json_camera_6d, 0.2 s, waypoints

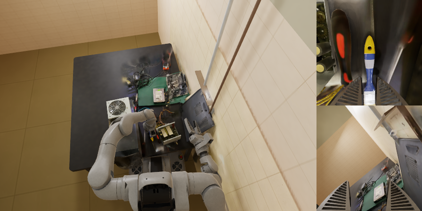R 221 109 1340, -25 -77 58, 76 22 61, 78. L -71 212 1636, -5 40 91, -95 26 -17, 27. Camera 1537, -2 -51 -86
{"right": {"position": [0.221, 0.109, 1.340], "rotation": [0.603, -0.592, -0.534, 0.759, 0.220, 0.613], "gripper": 0.078}, "left": {"position": [-0.071, 0.212, 1.636], "rotation": [0.309, 0.877, -0.369, -0.950, 0.263, -0.170], "gripper": 0.027}}

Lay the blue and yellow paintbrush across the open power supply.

{"right": {"position": [0.221, 0.109, 1.340], "rotation": [0.603, -0.593, -0.534, 0.759, 0.220, 0.613], "gripper": 0.078}, "left": {"position": [-0.073, 0.215, 1.639], "rotation": [0.306, 0.876, -0.373, -0.950, 0.259, -0.172], "gripper": 0.028}}
